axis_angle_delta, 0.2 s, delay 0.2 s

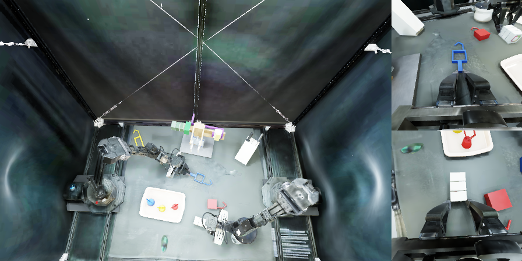R -143 -73 21, 16 62 -77, 96 -27 -1, 35. L 121 27 13, -35 -82 -46, -92 39 -1, 11. Camera -205 21 1227, 44 -2 -90, 1 -100 3

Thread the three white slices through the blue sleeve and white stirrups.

right position: 0.0 0.0 0.0; gripper: 2.8
left position: -0.1 0.2 2.8; rotation: -0.12 -0.72 -0.68 2.5; gripper: 0.5
